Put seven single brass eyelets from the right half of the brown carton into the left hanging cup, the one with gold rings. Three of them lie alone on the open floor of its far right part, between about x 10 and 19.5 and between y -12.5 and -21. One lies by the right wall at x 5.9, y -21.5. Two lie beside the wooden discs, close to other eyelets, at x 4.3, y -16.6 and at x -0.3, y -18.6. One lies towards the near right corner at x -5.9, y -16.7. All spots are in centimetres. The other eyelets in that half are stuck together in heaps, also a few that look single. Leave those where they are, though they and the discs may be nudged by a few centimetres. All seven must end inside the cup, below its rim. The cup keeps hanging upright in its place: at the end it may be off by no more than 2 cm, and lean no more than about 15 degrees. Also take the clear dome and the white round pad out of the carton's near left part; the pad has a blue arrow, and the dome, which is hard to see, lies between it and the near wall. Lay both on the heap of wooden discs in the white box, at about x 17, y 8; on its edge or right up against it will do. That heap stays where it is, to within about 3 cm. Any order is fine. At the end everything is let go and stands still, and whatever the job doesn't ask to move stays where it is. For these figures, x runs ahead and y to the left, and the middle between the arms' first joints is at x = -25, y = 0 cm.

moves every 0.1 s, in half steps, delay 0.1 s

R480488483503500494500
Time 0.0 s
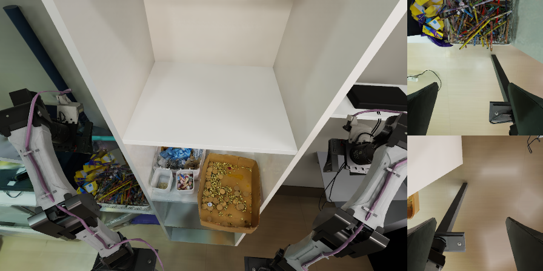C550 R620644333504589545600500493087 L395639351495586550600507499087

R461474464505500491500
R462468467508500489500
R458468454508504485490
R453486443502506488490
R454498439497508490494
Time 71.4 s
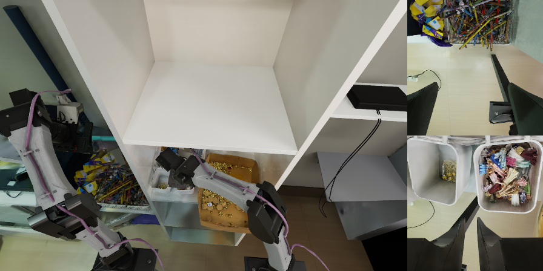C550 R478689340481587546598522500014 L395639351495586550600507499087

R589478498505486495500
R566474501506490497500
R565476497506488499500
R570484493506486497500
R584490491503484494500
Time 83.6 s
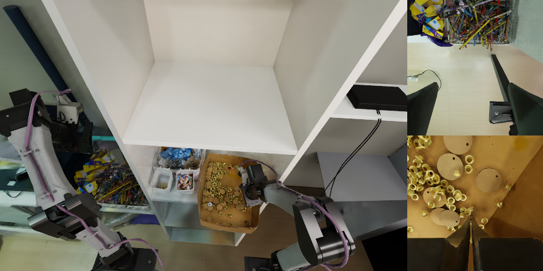C550 R557721334489594533595500533002 L395639351495586550600507499087

R489452525499494496509
R484462526497482494509
R486472528503474494500
R487480518503464492505
R486482514501456490500
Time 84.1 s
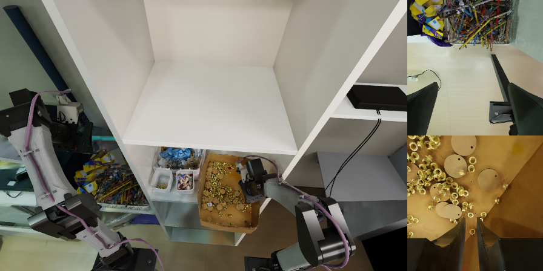C550 R557716335489595529592499539014 L395639351495586550600507499087

R484480516503450490500
R483480518503448492500
R483480518503446492500
R483484518503446494500
R485486518503446494500
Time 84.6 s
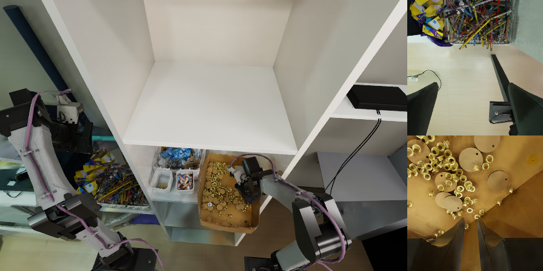C550 R556715335488597522575494566016 L395639351495586550600507499087

R487488518501448494500
R490496513501460496500
R491502509500472498500
R494506503500480500500
R492508499500486502500
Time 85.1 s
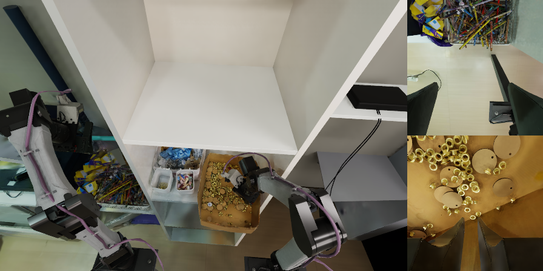C550 R556716336488598517559493580016 L395639351495586550600507499087

R492508497500488502500
R492514497498492502500
R493518495498494502500
R497516495
R501508496498500502500
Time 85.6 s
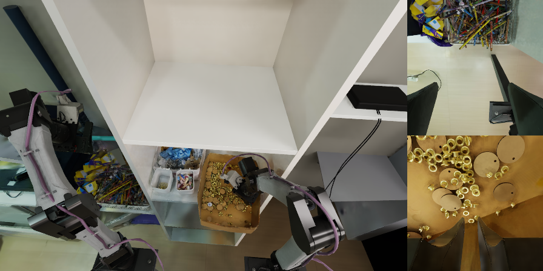C550 R556718336488598516557493582016 L395639351495586550600507499087

R500504498
R498504500
R496504499
R496504499
R496502499
R496502499
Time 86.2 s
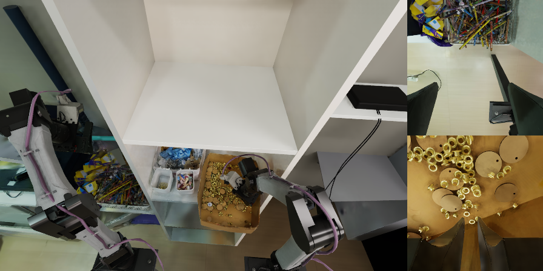C550 R556718336488598516556494582016 L395639351495586550600507499087

hold
hold
hold
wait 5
R498504500500498502500
R496506499
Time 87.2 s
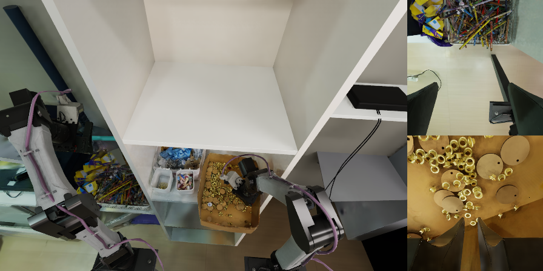C550 R555719336487598515556494582016 L395639351495586550600507499087

R496508497496498501500
R499510496
R500506498
hold
hold
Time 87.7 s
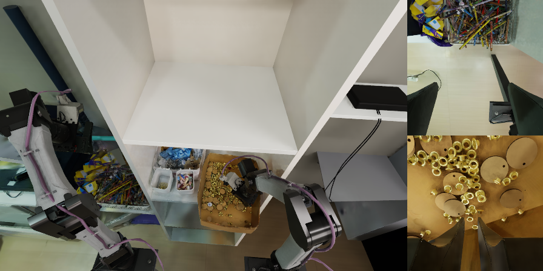C550 R555721335486598513556497583016 L395639351495586550600507499087

hold
R502502502500500498500
R504506503
R504510501498500498500
R504510499496500497500
R505512497495502495500
R505510497
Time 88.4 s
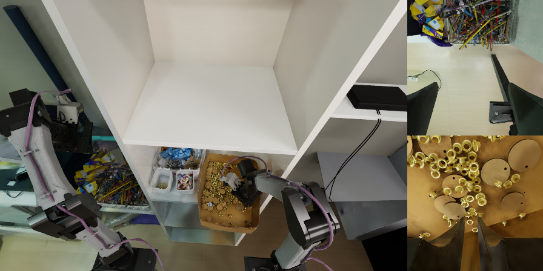C550 R555722335486598512555497583016 L395639351495586550600507499087

R504506499
R504506499
R504508499
R504506499
R504506499
R504508499
R504506499
R504506499
R504506499496502497490
R504508499496502497490
R505506497496502497495
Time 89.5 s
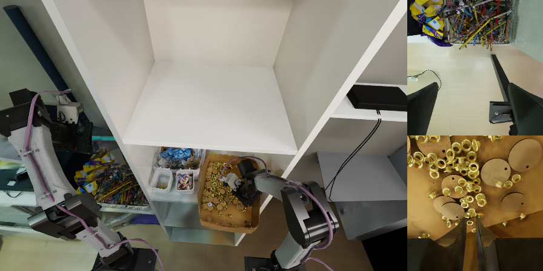C550 R555722335487598512555497583009 L395639351495586550600507499087

R503506496
R503506496
R503506496
R503506496
R503506496
R503506496
R503506496
R503506496
R503506496
R503506496
R503506496
R497488506506500501500
R492468515514500504500
R486438516515500506500
R479410519515500506500
R444396527514512512500
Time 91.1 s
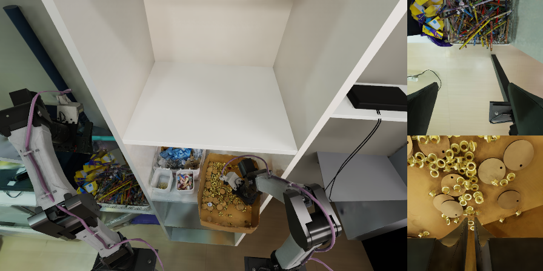C550 R555719335486598514555496583007 L395639351495586550600507499087

R403390543520520519500
R390404539517530523500
R396422522509536521500
R407436513503538519500
R408444511501538518500
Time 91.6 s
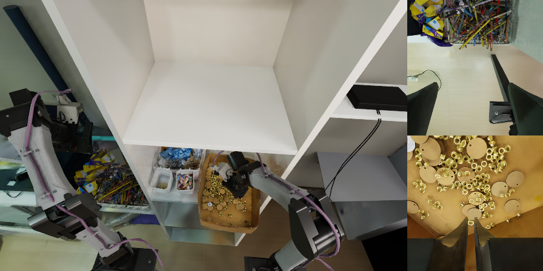C550 R540706338480596520563497578007 L395639351495586550600507499087

R405450513500540516500
R408458511498538514500
R410456510500540514500
R414452512504540513500
R413446516506540513500
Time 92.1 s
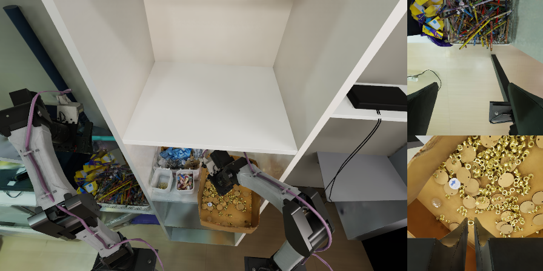C550 R522700338474594523575505566007 L395639351495586550600507499087

R439456518507534509500
R439458516507534509500
R433458517507536509500
R415452517509538511500
R439460516509532509500
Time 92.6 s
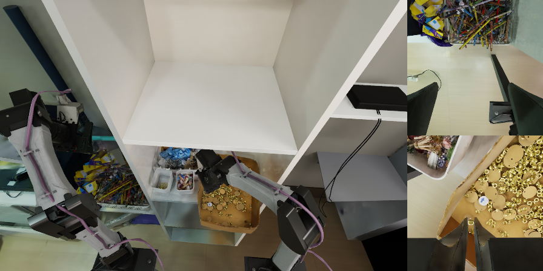C550 R507695338472592528584510553007 L395639351495586550600507499087

R439462516509536509500
R431462519509538509500
R414458520511540512500
R412460522510544514500
R414462524510546514500
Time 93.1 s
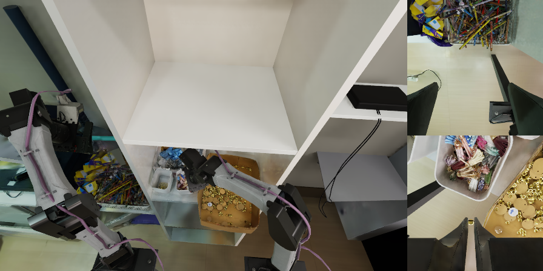C550 R493691337471589534591514539007 L395639351495586550600507499087

R422466526508546513500
R421466528508546513500
R419466531510550516500
R427468530510544514500
R427474530508546515500
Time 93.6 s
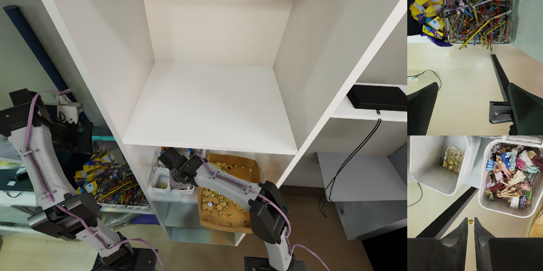C550 R474689339474587542596521516007 L395639351495586550600507499087

R423476534506548517500
R435478531506542515500
R450496540496538516500
R461510551485536518500
R462530555479532521500
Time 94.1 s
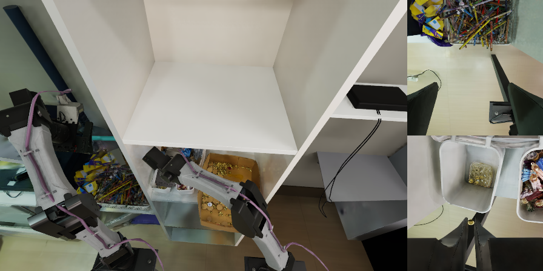C550 R462691343476587544596528496007 L395639351495586550600507499087

R468548556473530522500
R479530537479522517500
R474524525483516518500
R467520520487514518500
R468506516494512515513
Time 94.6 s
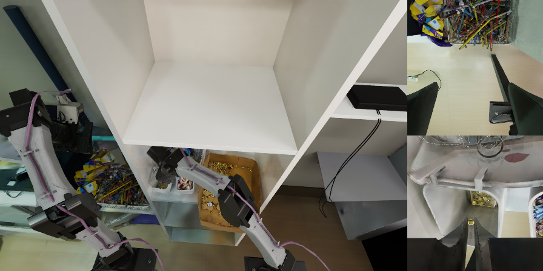C550 R459703349475591533592533480007 L395639351495586550600507499087

R478498513499510510513
R486484514503508508509
R488476516505506509500
R492478515505506507500
R494478515503506505500
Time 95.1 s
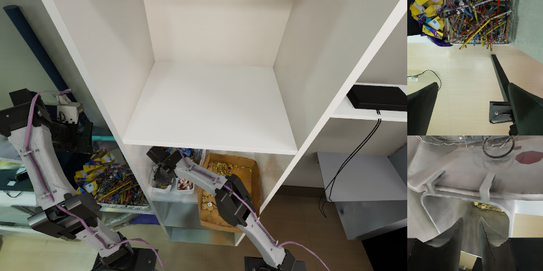C550 R456706349472591531591535477019 L395639351495586550600507499087

R506444501510502499500
R516410488519498497500
R523378477531492494500
R531348468546488492500
R550356471552488487500
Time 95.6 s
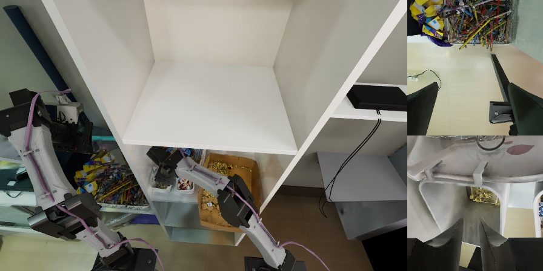C550 R460698346474590535593533482019 L395639351495586550600507499087

R571388486553492479500
R588434518543500478500
R597462540533506478500
R598474548527508481500
R582468548522508489500
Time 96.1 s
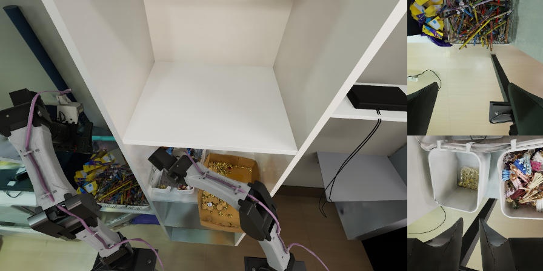C550 R471689343480585549596526494019 L395639351495586550600507499087

R581460545521508491500
R581458541521506491500
R591460543522508489500
R578462537521508491500
R578466537521506491500
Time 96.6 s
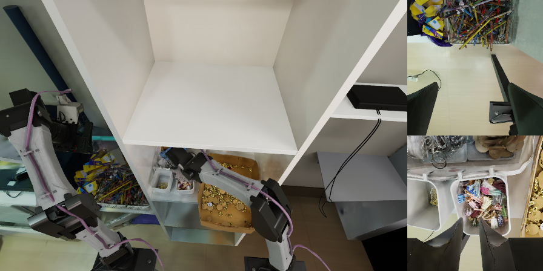C550 R486690350488583555598520492019 L395639351495586550600507499087

R582470536521506491500
R596472537520508487500
R577468531518506488500
R570472534519506491500
R573478538519506491500
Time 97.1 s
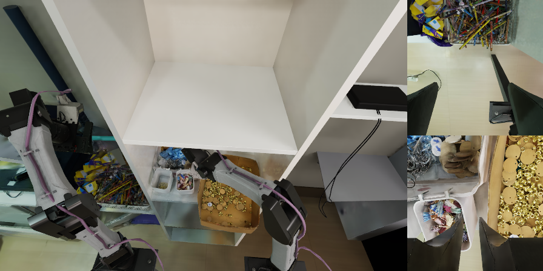C550 R500691356493580559598515491019 L395639351495586550600507499087

R589486543518508486500
R572480534516508488500
R568482536518506488500
R569486540520506489500
R583492544518508486500
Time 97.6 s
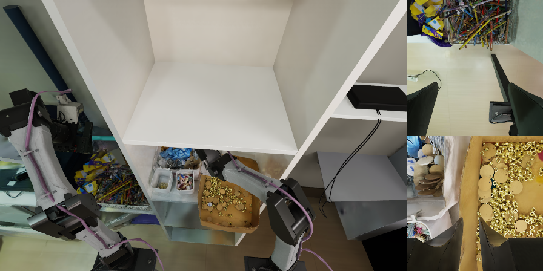C550 R512695362498577564599511490019 L395639351495586550600507499087

R568486532514506488500
R564492531514506488500
R564500535514506488500
R576512537512506486500
R565510529510506487500
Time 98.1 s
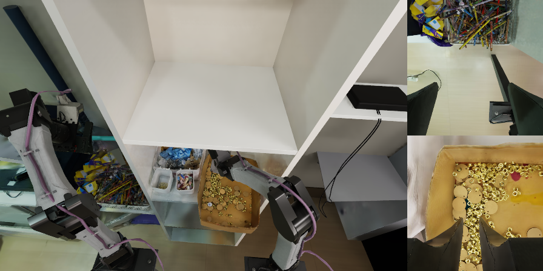C550 R524700369503574567599507487019 L395639351495586550600507499087

R563520527506506485500
R565530527506506485500
R575542530504506484500
R566542519500506484500
R564540521500504486500
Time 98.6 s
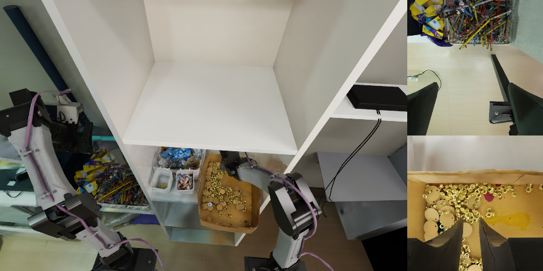C550 R536706376509570570599503485019 L395639351495586550600507499087

R559532524504504488500
R561530523504504488500
R554530516502502488500
R541524512501502490500
R531522508501500492500
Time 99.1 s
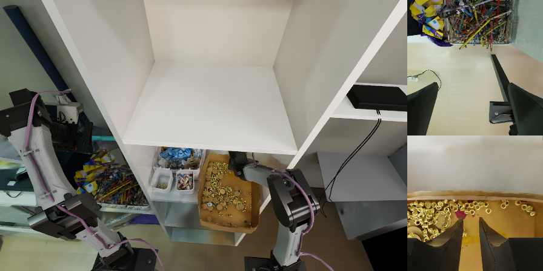C550 R547712380514568572598499482019 L395639351495586550600507499087

R524520505
R520520503
R518518502
R516518502
R514514502
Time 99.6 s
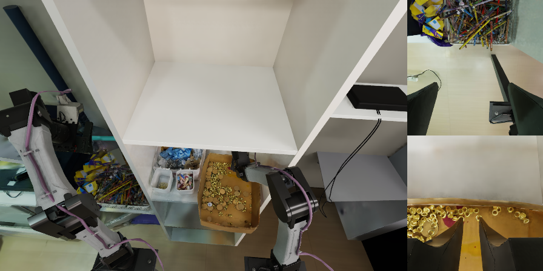C550 R550716382515567573599497483019 L395639351495586550600507499087

R512514502
R510514501
R510512501
R508508499
R508504499
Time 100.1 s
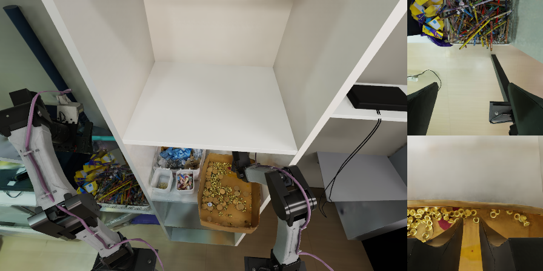C550 R551718382514567572599497484019 L395639351495586550600507499087

R508502501
R508502501
R508500501
R508500501
R508502501
R508502501
R508502501
R508500501
R508500501
R506502501
R506502501
R506500501
R506500501
R506500501
R506500501
R506500501
R506500501
R506500501
R506500501
R506500501
R504500501
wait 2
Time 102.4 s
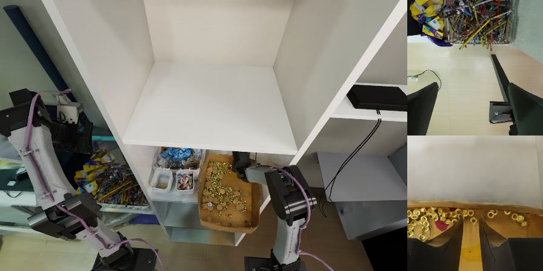C550 R552718382516567572598496483019 L395639351495586550600507499087

hold
hold
R504500501502504498500
R508502501502508498500
R506506501500506498500
R504508499
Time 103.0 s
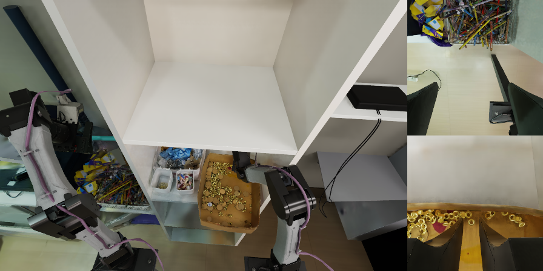C550 R553719382518566573598495481019 L395639351495586550600507499087

R500504500
hold
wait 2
R498504502
R497506504502504502500
R498516498498502502500
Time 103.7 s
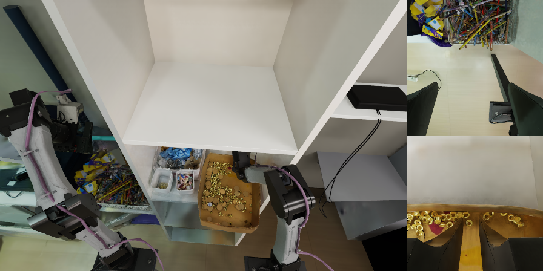C550 R554720382519566572598494480019 L395639351495586550600507499087

R499520494496502501500
R497522492494500501500
R495526489492500501500
R496530487490500501500
R496532485490500503500
R496528487492500503500
R493522489492498503500
R493524489492498501486
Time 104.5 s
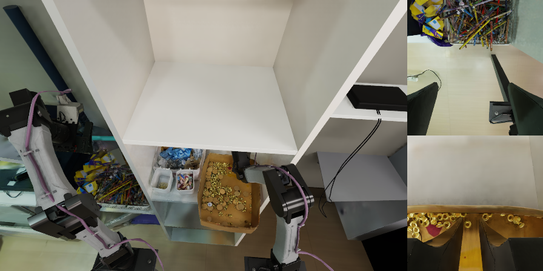C550 R554721382520566572598493479019 L395639351495586550600507499087

R493522489492498501486
R495522489492498501494
R495522489492498501500
R496522487492498501500
R495522489492498501500
R495522489492498501500
R495522489492498501500
R495522489492498501500
R495522489492498501500
R496524487492498501500
R495522489492498501500
R495522489492498501500
R495522489492498501500
R496486499502498502500
R494448511512500504500
R485420508513498506500
R477392505513498506500
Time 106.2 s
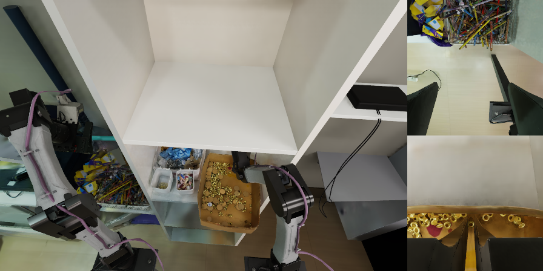C550 R554720382520566572597494479007 L395639351495586550600507499087

R442374496513496510500
R408370495512494514500
R389380497512492518500
R395388498511494520500
R410400492509498519500
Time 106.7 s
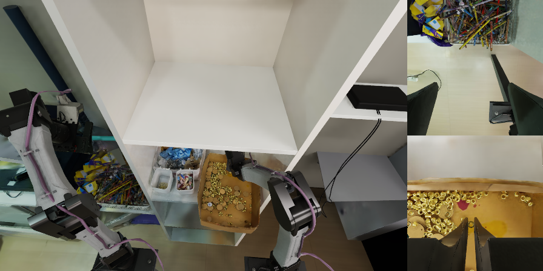C550 R541707376515570570599495484007 L395639351495586550600507499087

R436416499512500518500
R434414497512500518500
R429412490510500517500
R411404484509498519500
R430410494513498520500
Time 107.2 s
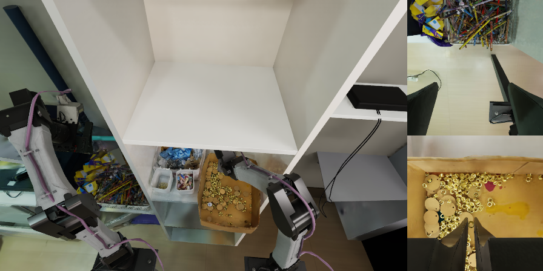C550 R531703371511573567599498486007 L395639351495586550600507499087

R430416492509500519500
R428426482503500519500
R412428476501498518500
R405438473501496518500
R405448473500498518500
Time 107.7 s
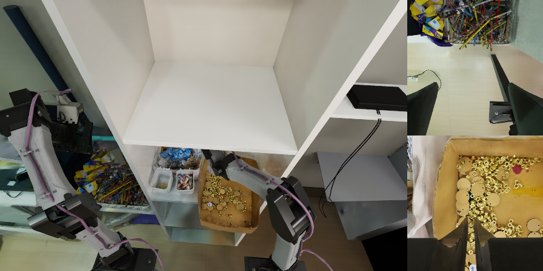C550 R518696365505576565599503489007 L395639351495586550600507499087

R409460471496498518500
R409464471496498518500
R405462473496498518500
R399458470495496520500
R424462481498498518500
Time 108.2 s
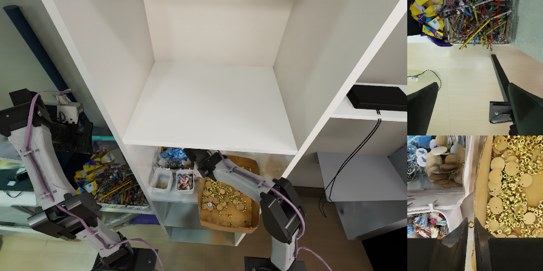C550 R503692358500579562599507491007 L395639351495586550600507499087

R426466480498498518500
R418468477496498518500
R399468468493496519500
R394470463493494521500
R394470461491496523500
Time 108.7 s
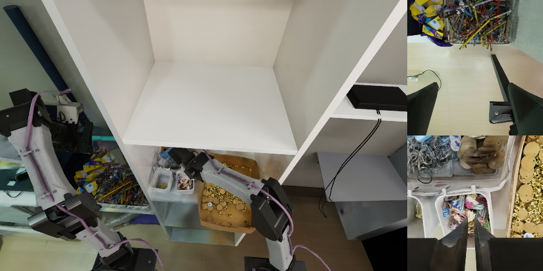C550 R489690354494580559599513493007 L395639351495586550600507499087

R398470462491496523500
R396474463489498525500
R396476461487498524500
R400480464485498524500
R415496484476504527500
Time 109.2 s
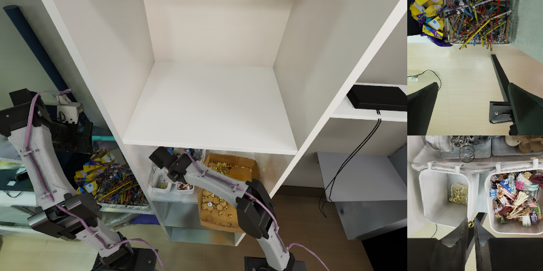C550 R471690348486583554597521493007 L395639351495586550600507499087

R429512504468508528500
R443534520464512529500
R455546530464514529500
R469526520475510523500
R464518509481508522500
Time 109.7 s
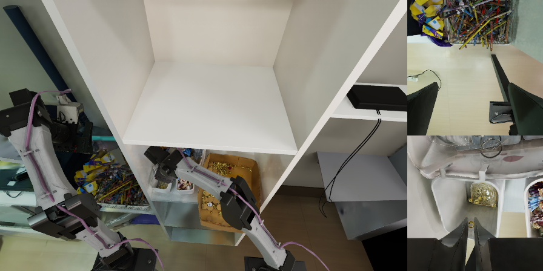C550 R461700350480589540594529482007 L395639351495586550600507499087

R457512506485506524500
R459500502489504521513
R470494496492502515513
R478480499496500514509
R480470501498500512500
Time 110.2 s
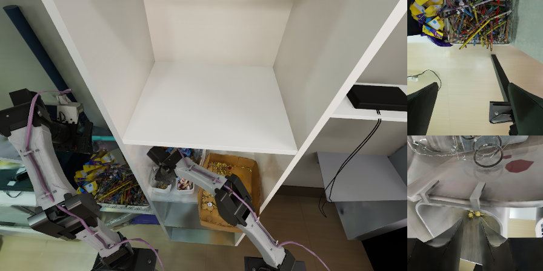C550 R458707351476591534591533475019 L395639351495586550600507499087

R484472500499498510500
R484472500499498510500
R494440487505494505500
R504406474512490502500
R515376462523486497500
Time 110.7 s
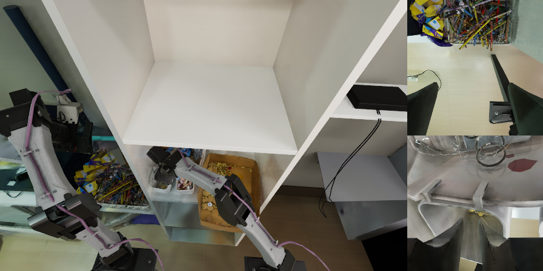C550 R458706351476591533591533475019 L395639351495586550600507499087

R522346455535482497500
R537354449539484493500
R555384449538488487500
R551424469528494488500
R561456480514502490509
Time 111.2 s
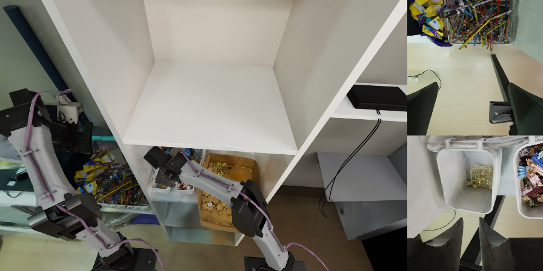C550 R465689342479587545594530487019 L395639351495586550600507499087

R573472482501508492509
R586476480493512495506
R562464486496510501500
R562464486493514505500
R568474477487516504500
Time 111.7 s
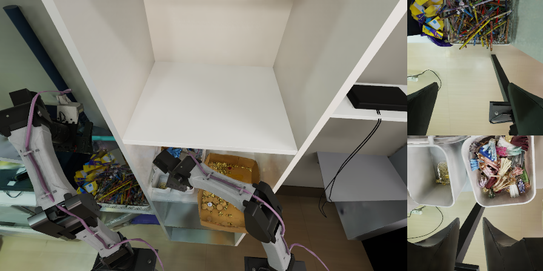C550 R478690339489589545596521482028 L395639351495586550600507499087

R581482469483518504500
R556478477487514506500
R552480471485514508500
R556488463481514509500
R571494457477516507500
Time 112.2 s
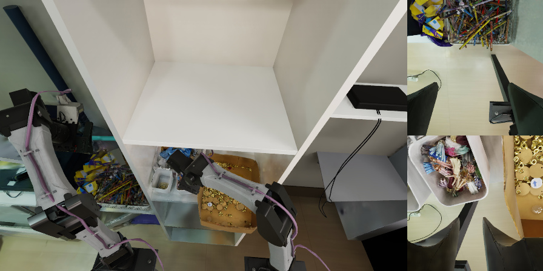C550 R492692335496593537594516471028 L395639351495586550600507499087

R570500459477518509500
R564506458476520511500
R556508459476518511500
R542518457474518513500
R532528456474518515500
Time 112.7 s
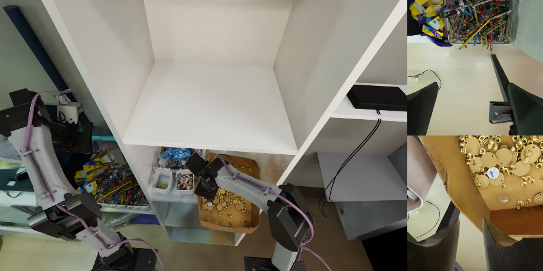C550 R508699328502598522590508456028 L395639351495586550600507499087

R522526461476518515500
R510532459476516515500
R497532461478514515500
R495536461478512513500
R493534465479510509500
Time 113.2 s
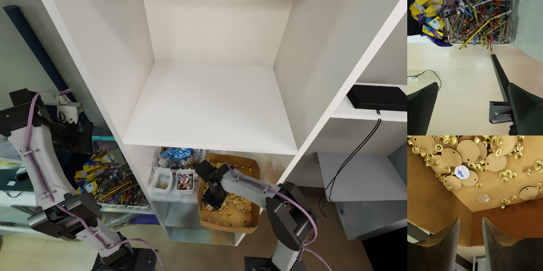C550 R514709321501600507584503447028 L395639351495586550600507499087

R494524473483508508500
R495522479485506506500
R496520483489506505500
R496520485490504503500
R498518486490504503500
